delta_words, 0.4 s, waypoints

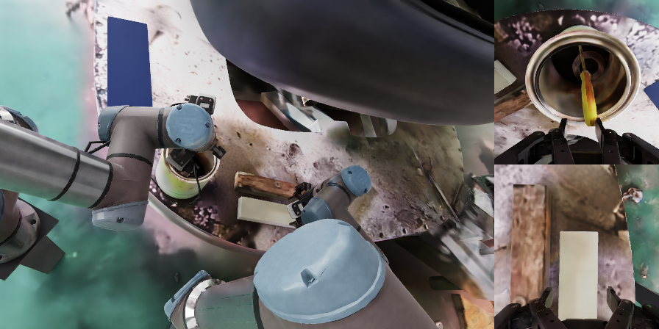R 493 781 257, 0 100 0, -5 0 -100, 81. L 155 667 395, 29 85 44, -83 0 56, 45. Camera 847, 35 83 43, 92 -39 0

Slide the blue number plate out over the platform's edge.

R right 0 L left 40 up 48 away 14 tipaway 3 cw 2 tipleft 2 close 40
